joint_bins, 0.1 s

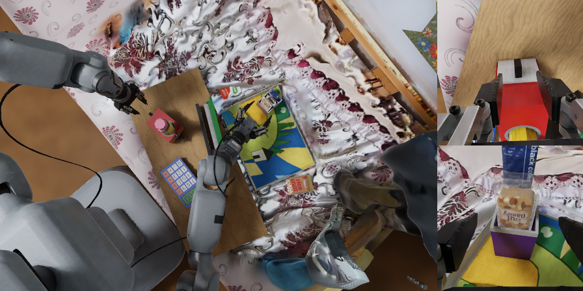R joints -38 77 -17 81 38 -20 32, 658 14 139, 88 17 -45, 20 -98 1, 79. L joints 102 37 -33 -118 120 -15 -25, 340 267 198, 7 -30 -95, 98 21 0, 34. Camera 438 -45 1390, 2 5 -100, 78 -63 -1

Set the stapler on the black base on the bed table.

128 120 128 143 133 112 124 213 128 128 128 128 128 128 128 85
